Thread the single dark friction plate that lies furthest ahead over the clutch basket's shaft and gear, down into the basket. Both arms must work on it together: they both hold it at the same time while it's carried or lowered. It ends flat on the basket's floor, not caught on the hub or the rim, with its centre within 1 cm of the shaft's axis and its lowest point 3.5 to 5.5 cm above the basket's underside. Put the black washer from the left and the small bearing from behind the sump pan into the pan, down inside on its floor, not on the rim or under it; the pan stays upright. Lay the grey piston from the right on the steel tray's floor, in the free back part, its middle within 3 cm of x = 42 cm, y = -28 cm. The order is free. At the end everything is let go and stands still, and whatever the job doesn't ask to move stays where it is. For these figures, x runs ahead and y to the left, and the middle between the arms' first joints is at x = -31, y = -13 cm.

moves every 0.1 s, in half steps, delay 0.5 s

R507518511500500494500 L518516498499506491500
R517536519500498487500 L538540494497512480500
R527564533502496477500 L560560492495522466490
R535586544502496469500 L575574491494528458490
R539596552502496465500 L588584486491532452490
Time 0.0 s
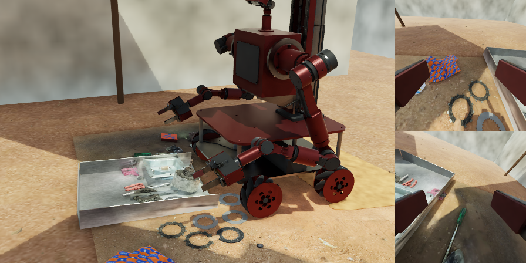C520 R449679789413536468457471585092e579659859 L498676586411536470467496594092e637672627

R540598555502494465500 L592588486492532451492
R539598556502494465500 L595588485493534449490
R539598556502496465500 L595586483492534451491
R533584550502496469500 L595586483490534450490
R528566540502496475500 L595586485490534450492
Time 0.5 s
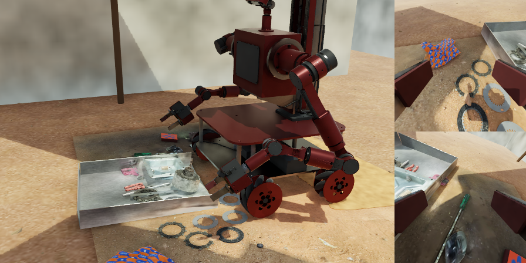C520 R456697799424555466449481584092e575653870 L513692584422561487488506599078e646663600

R520548528502498484500 L593584484494532451490
R515534518500498487500 L593582484494532451491
R510518508500498494500 L577566487495528460493
R506504502 L560552492496522469495
R506502500 L546540491496516475495
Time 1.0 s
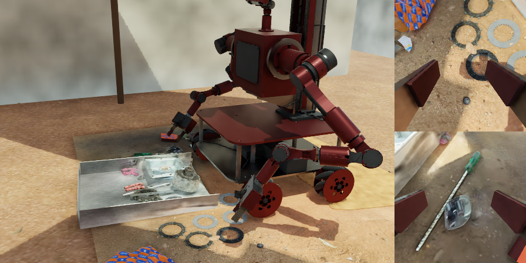C520 R464721812445576464443497582092e565645885 L538714581456590501524510596062e647643567

R504502499 L536534494497512480500
R504502499 L518516498499506491500
R506500500 L504504499
L504504499
L504504499
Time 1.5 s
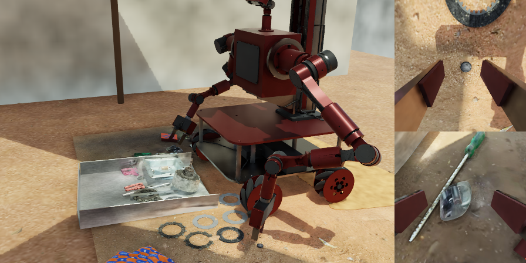C520 R466725815449579465443500582092e562643888 L557731578491600503548501588047e637635554

hold
hold
hold
hold
hold
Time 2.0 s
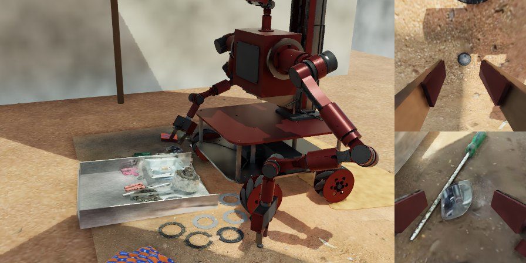C520 R466725815450579464442500582092e562643888 L559733577495600503550500586046e634635553

R502516501 L496512505498500495500
R506532502499498504500 L494526511494500492500
R506544502497498503493 L493528508496500494500
R504550499497498503493 L497526503
R497538497 L500522500
R491526497 L499518502
R487514493 L499510502500500500460
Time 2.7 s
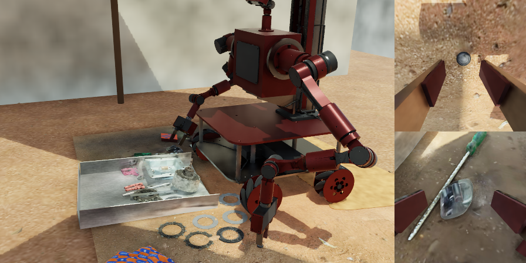C520 R467728815449578464441499581092e562643888 L559736578499600501551500586046e633637555

R487506493 L500502500500500500460
R492502497500500500460 L500500500500500500477
R497500497500500500460 L500500500500500500477
R498500499500500500460 L500500500500500500477
R500500500500500500460
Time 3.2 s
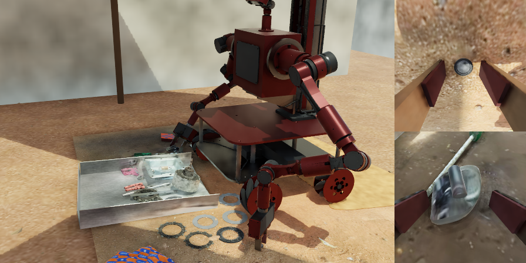C520 R466738815448577462441500581086e560645887 L559741578500600500550500586024e631642558

R500500500500500500460
hold
hold
hold
hold
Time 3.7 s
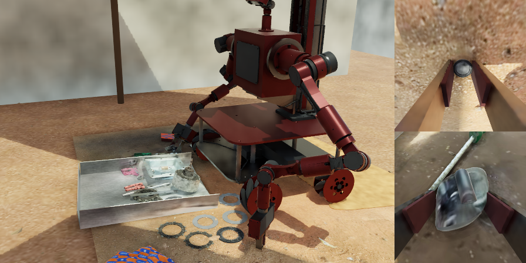C520 R465737813448576462441500580065e558646887 L559741578500600500550500586024e630641557

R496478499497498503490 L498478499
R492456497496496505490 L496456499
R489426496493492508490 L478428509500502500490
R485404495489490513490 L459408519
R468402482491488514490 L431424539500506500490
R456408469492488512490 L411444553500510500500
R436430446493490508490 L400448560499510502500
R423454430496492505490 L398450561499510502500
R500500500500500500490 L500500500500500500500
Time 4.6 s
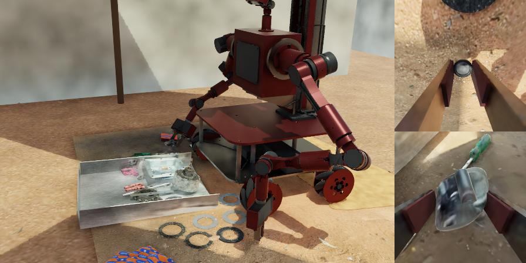C520 R463723812446571455437501577065e555641891 L555727581500600500551500586000e624641556

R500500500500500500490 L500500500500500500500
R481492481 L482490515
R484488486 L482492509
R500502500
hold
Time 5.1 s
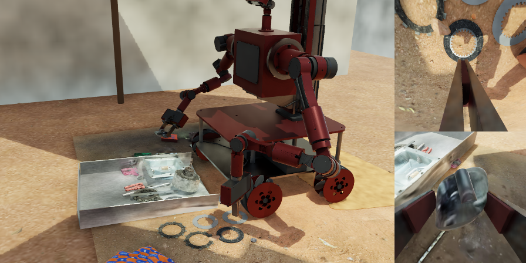C520 R452708803444564447431500573065e546640893 L537717592499600500557500582000e605647559

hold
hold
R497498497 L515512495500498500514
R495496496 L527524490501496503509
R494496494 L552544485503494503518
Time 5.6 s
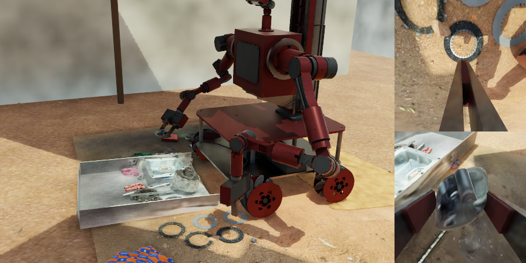C520 R450708801446565447431500572065e546640893 L535716593500600499558500581000e607647559

R493496491 L569560478503492503518
R458494457499498502490 L570560482503492503517
R423492424499496502490 L559552483503492503514
R411488411497494501490 L543536487501494503508
R412490412 L528522493500498500505
R411490411498496499490 L513510498
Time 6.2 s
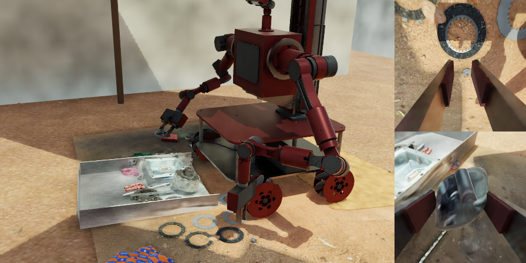C520 R449707800446565447430500572065e542644889 L544724590498600501554500584028e616646559

R412490412500494500490
R416494409
R418496407500498500490
R427496396
R436504393
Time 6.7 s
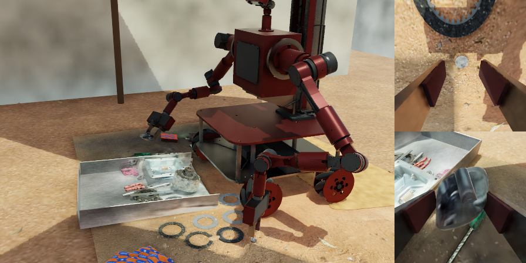C520 R427706779448565445427500569065e525657871 L554733587496600502551500586046e629644559

R448510388500504500490
R458514383500506500490
R469518383500508500490
R479522378498510499490
R483524380500510500490
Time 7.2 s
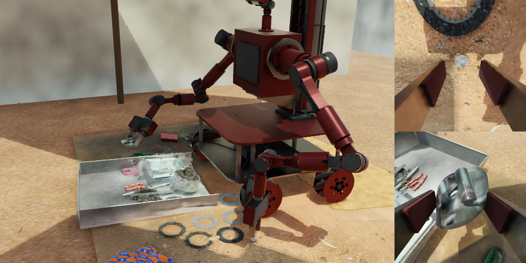C520 R406706753449565444426500568065e506663844 L554733587496600502551500586046e629643559

R483526380500510500490
R484534388500508500490
R486546402500506500490
R489564435
R494578462
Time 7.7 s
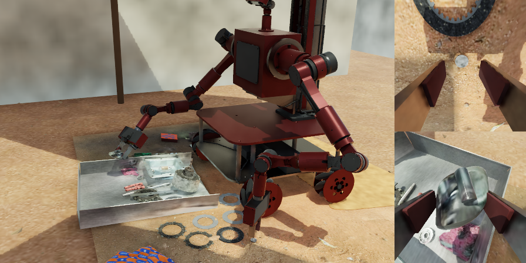C520 R398712722444566449433500574065e497663814 L554733587496600502551500586046e629643559

R495566479
R494554492
R498536493
R501524498
R500512500
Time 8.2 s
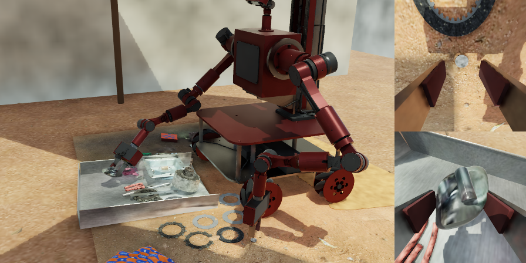C520 R394727701442565452436500577064e493657789 L554733587496600502551500586046e629643559

hold
hold
hold
hold
hold
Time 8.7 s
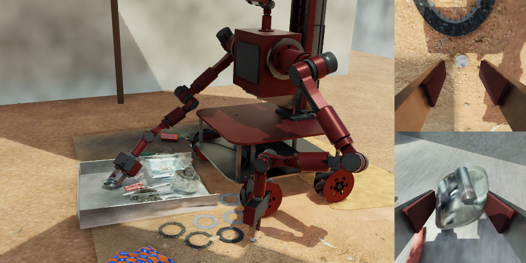C520 R393736699442565451436501577064e490653781 L554733587496600502551500586046e629643559

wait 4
R500500500500502500529 L500516500497500497500
R500500500500502500529 L500530500494500492500
R505486504500500500517 L497532501498500493500
R510474508 L497530501
R514458515499494497500 L500524500
R517444519493488495500 L500518500
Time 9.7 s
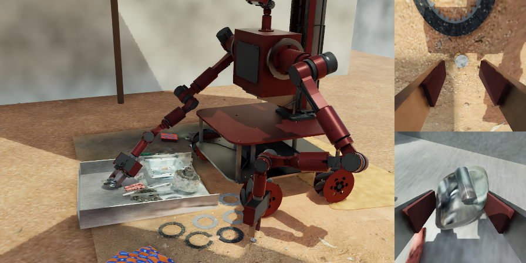C520 R393736699442565452437500577075e491653782 L554734587497600501551501586046e629644560

R532456535502480484500 L500510500498500499460
R542460543512476477500 L500502500498500499460
R542476549526480475493 L499498497497500501477
R545494548535484474493 L501500498499500502477
R540494548540492476493 L500498500500500500477
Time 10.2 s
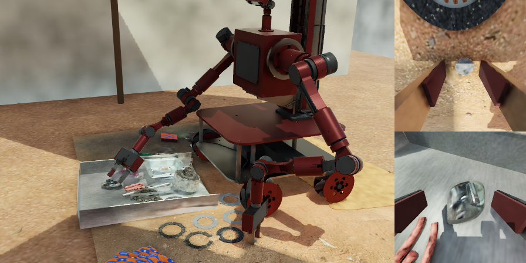C520 R396726700445564447433504574093e492657790 L554741586500600500551500586046e626648562

R541492546544498477495
R542494544543500479495
R539492539541502481495
R531494532531500483500
R525494524524498485500
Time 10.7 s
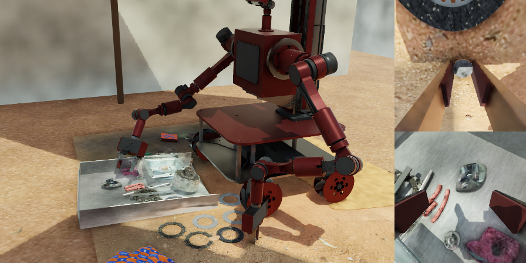C520 R410721712474587458422506562084e486655797 L554741587500600500551500586024e626648563

R516496516516496491500
R509496512511496493500
R502498507505500498500
R496500505
R495500507
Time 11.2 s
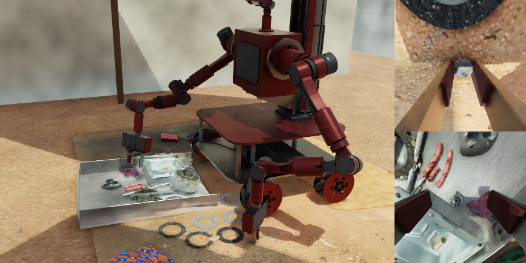C520 R421719721492599488420501560079e479647789 L554741587500600499551500586024e626648563

R496500505
R496500505
R497500503
hold
hold
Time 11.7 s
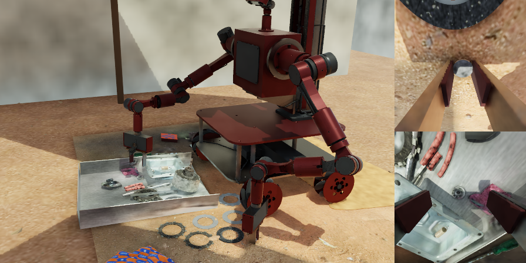C520 R423719721496600492418501557079e478644786 L554741587500600499551500586024e626648563

hold
L498478499
L496454499
L474426508
L455406518500504500490
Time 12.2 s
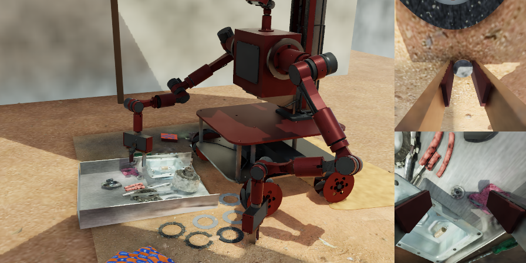C520 R422719721495600492419500558079e478644786 L554741587500600499551500586024e625648562

L426420535502510501490
L404440549500510500490
L393444557499510502490
L389444561501512503490
L390444559501512503490
L395446558499512502490
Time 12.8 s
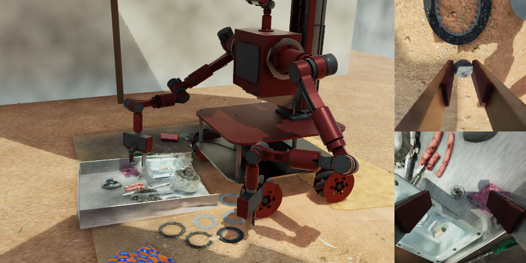C520 R422719722495600492419500558079e478644786 L545722591501600500554500584024e615647561

L394448564501512503490
L396450565501512503490
L399454570500512500490
L401458577500510500490
L407464584501510503490e404486585
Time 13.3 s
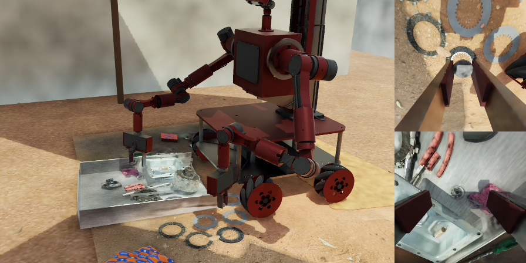C520 R422719722495600492419500558079e478644786 L518708606501600499562500578024e584651570

L410468591501512503490e412486594
L418476598500512500490
L421482604500512500490
L427488610502510501490
L433492612502510501490e445476614
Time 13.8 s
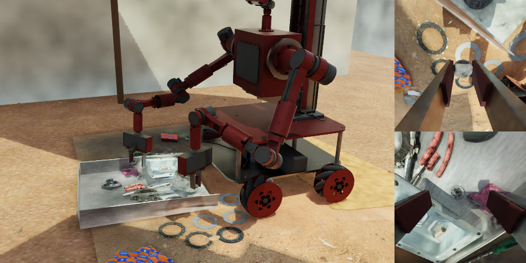C520 R422719722495600492419500558079e478644786 L491697626500600499570501572024e555647587

L438498614500510500490e453474621
L442500617500508500490
L443502620501510503490
L445504619503510503490
L458518619505508504490e483456615
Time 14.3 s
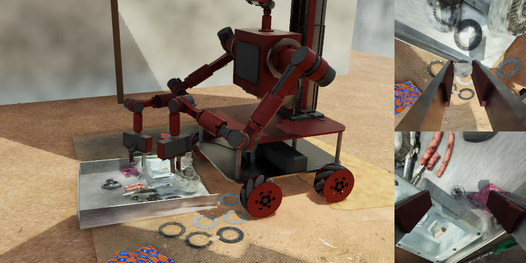C520 R422719722495600492419500558079e478644786 L471694652500600499577500564024e535639613

L470530621508506507490e497464611
L490546624512504508490
L505560616514502509490
L509566612516500510490
L513570602516500510490
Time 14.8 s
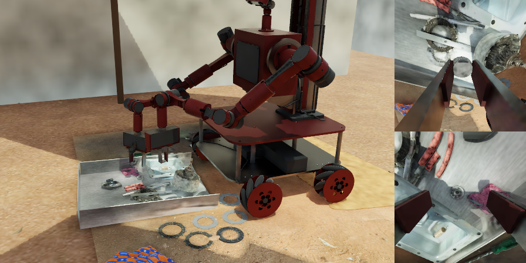C520 R422719722495600492419500558079e478644786 L456697683498600500581501558024e526629641

L510576574518502510490e532526537
L507586545519500511490
L507574524516500510490
L507560511512500508490
L503542503509500505490
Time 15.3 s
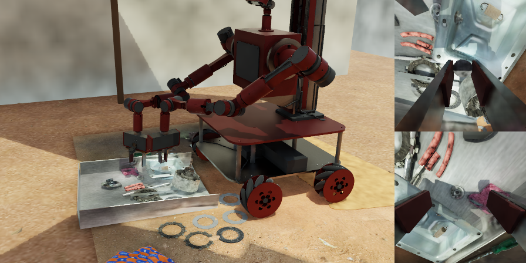C520 R422719722495600492419500558079e478644786 L456713713490599513582501557024e529627660

L502530501507500505490
L500516500
L502504501
hold
hold
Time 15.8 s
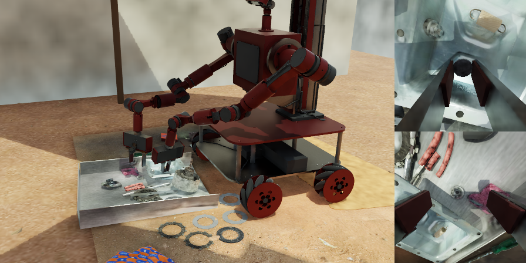C520 R422719722495600492419500558079e478644786 L458731720482595526582500557024e535634663

hold
hold
L500500500500500500515
L500500500500500500515
L500500500500500500507
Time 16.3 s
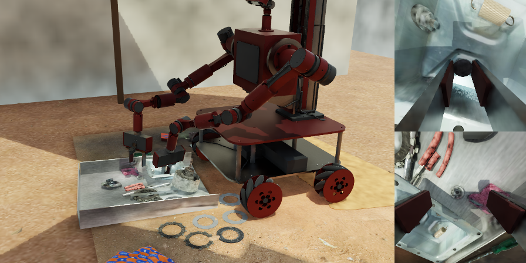C520 R422719722495600492419500558079e478644786 L457733720480594528582500557024e536636662

hold
hold
hold
L499476497495500496500
L499454496490500492500
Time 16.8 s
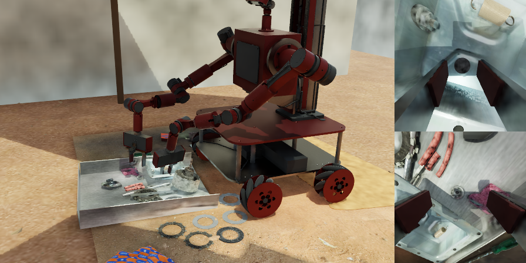C520 R422719722495600492419500558079e478644786 L457733720480594528582500557039e536635662

L491428484486500491500
L482408472484498490500
L461418435488492492500
L440432405493486495500
L432434391492484497500
L432436387492482497500
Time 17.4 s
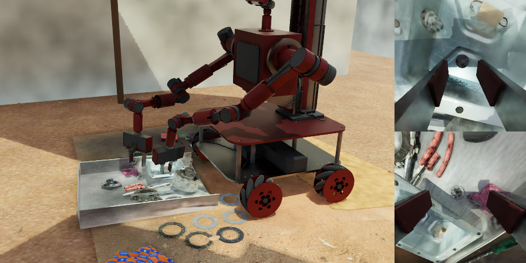C520 R422719722495600492419500558079e478644786 L457724717486597521582500557039e533631662

L432442380492482504500
L437448374493482508500e484494437
L453470364495484515500
L460486354494486523500
L470498356496492528500
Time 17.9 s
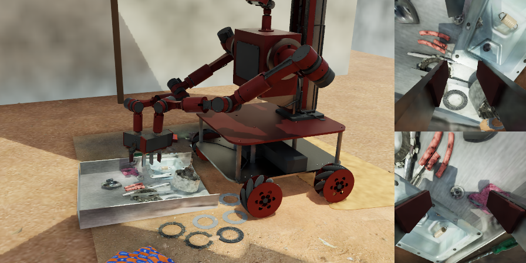C520 R422719722495600492419500558079e478644786 L443704695489599512574501567039e525622653

L478508352496494528500
L486510359502498530500
L498520357507504528500
L523538370514510522500
L543550377517514519500
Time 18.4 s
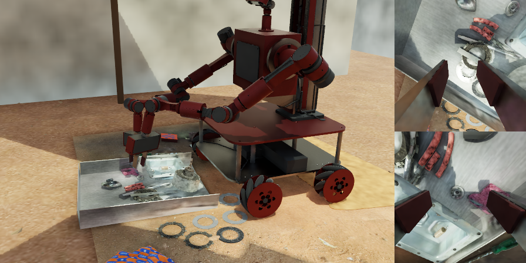C520 R422719722495600492419500558079e478644786 L430696658471595505563516576039e527630631

L570566398520518509500
L586574412525522502500
L593576423529520497500
L596576432529518495500
L585568439523510495500e543504462
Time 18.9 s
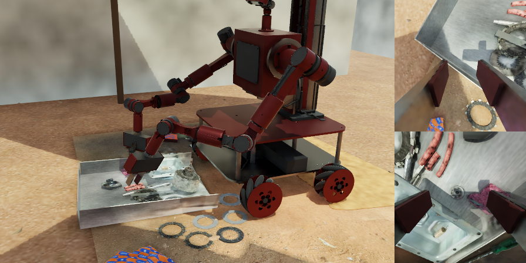C520 R422719722495600492419500558079e478644786 L432702624449584516564525573039e546647604

L570554453521504495500e528502480
L549538471517502495500
L527522488512498496500
L513512492
hold
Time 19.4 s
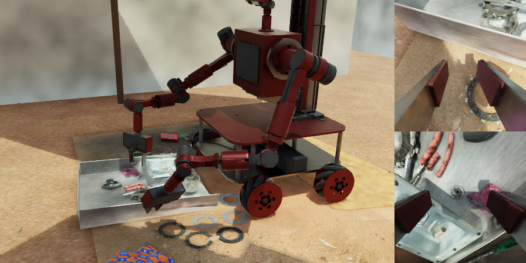C520 R422719722495600492419500558079e478644786 L455721603454577544576509565038e564652584

hold
hold
R502502501503510499494 L497516503
R502502501503522499494 L492534504
R504504501501540496492 L492536504
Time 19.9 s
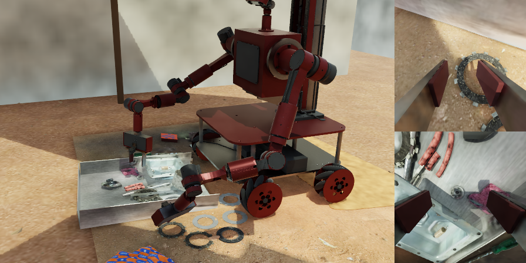C520 R422719722495600492419500558079e478644785 L463728600457574551577500564038e567652582

R506506502502554494493 L492532504
R508508503505564493491 L497524503
R508508501505572493492 L497516501
R508510501502568494491 L497508501
R508514501502560494493
R504524499504544495495
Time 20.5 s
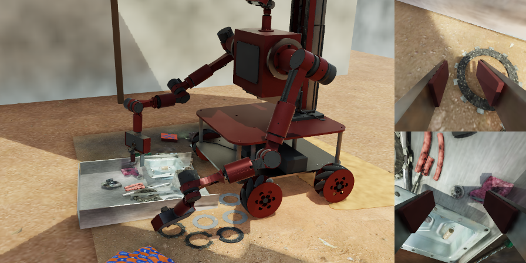C520 R423719722496600495440501580069e479644783 L462735600457575551577500564038e563651584

R504536501503530497500
R502546501500514500500
R500556500
R501546498
R502532501
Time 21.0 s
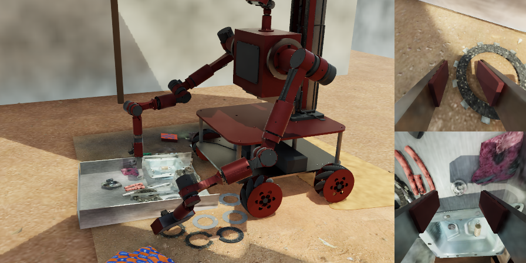C520 R425724723501600500495500600055e480642778 L462738600457574551577500564038e561650586

R500514500
R501502498
hold
hold
hold
